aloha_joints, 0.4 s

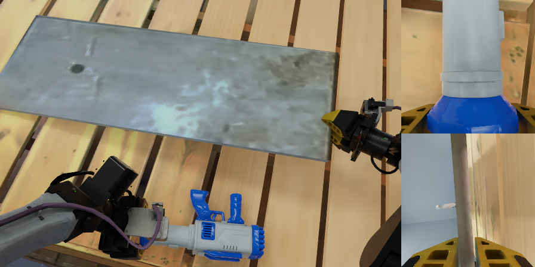R joints -17 133 106 -39 -75 23, 518 -239 147, 38 90 -23, -6 -23 -97, 12. L joints -24 79 33 -25 24 53, 209 85 29, 11 -49 -86, -98 -17 -3, 60. Camera 9 -1 858, 49 2 -87, 23 -97 10
[-0.420, 1.378, 0.579, -0.431, 0.416, 0.917, 0.64, -0.289, 2.317, 1.850, -0.680, -1.311, 0.397, 0.12]

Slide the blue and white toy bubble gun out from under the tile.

[-0.416, 1.371, 0.570, -0.454, 0.451, 0.918, 0.53, -0.288, 2.314, 1.849, -0.686, -1.351, 0.393, 0.06]
